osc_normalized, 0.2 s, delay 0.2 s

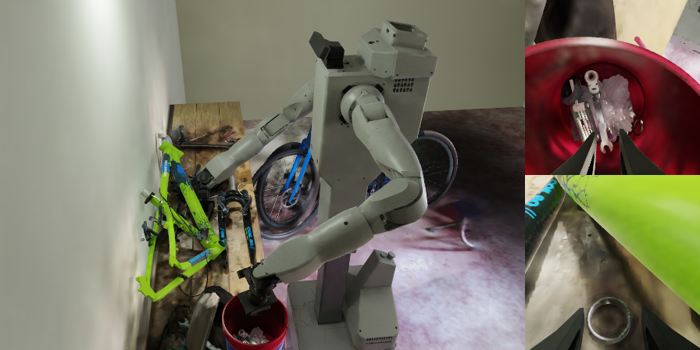R 616 -12 13, 6 92 -40, 100 -5 3, 45. L 452 643 185, 9 -26 -96, -94 -35 1, 19. Camera 534 1576 1332, -9 -82 -56, -99 11 0

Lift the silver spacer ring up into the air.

[0.003, 0.001, 0.000, 0.000, 0.000, 0.000, -0.01, 0.002, -0.041, 0.071, -0.007, -0.021, 0.022, 0.56]
